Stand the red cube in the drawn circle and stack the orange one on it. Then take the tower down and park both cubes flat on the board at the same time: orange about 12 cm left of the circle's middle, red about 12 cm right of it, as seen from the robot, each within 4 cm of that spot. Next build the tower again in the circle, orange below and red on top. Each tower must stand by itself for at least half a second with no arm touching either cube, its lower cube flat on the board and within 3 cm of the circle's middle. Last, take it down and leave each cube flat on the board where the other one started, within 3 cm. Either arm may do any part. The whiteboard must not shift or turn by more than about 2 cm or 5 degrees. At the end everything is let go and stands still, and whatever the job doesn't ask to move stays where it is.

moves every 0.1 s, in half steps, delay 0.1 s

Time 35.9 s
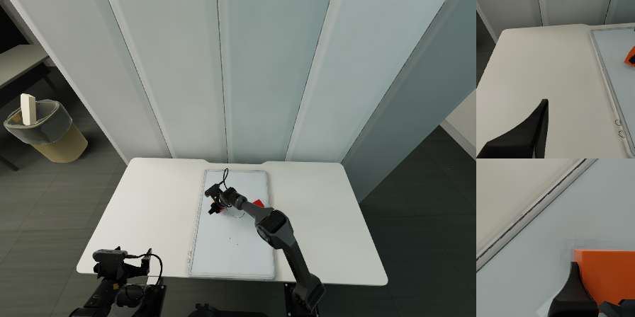C550 R476736369474593527572500569050 L410679299499555584600508496100

R572482507
R566486506
R550488506
R539492508
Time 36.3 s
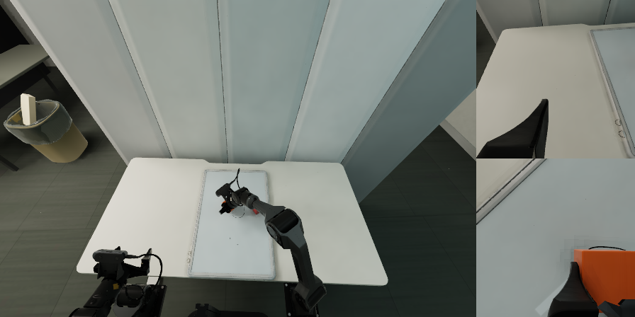C550 R489736368474593527572500569050 L410679299499555584600508496100

R533494509
R529496508
R523500509
R515500507
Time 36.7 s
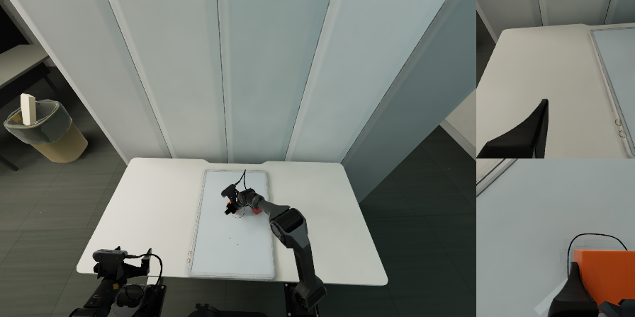C550 R494737368473592527572501569050 L410679299499555584600508496100

R509500508
R507500507
R505502507
R503508507
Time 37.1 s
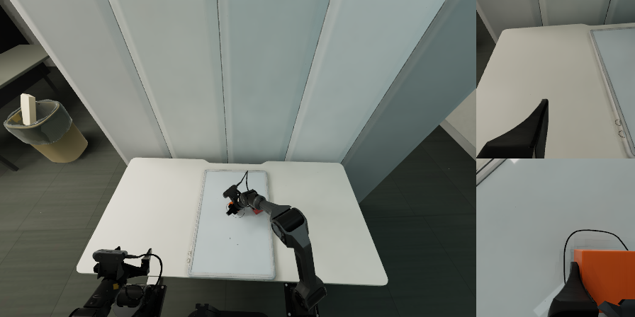C550 R496739368472592528572500569050 L410679299499555584600508496100

R503510507
R503508507
R503502505
R503498505
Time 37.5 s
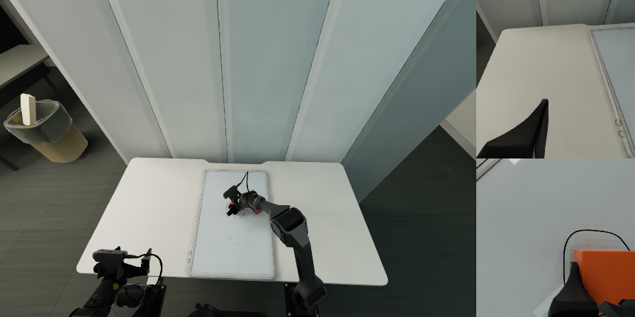C550 R496740369472592529572500569050 L410679299499555584600508496100

R503500505
R503500505
R503498505
R504498503
hold
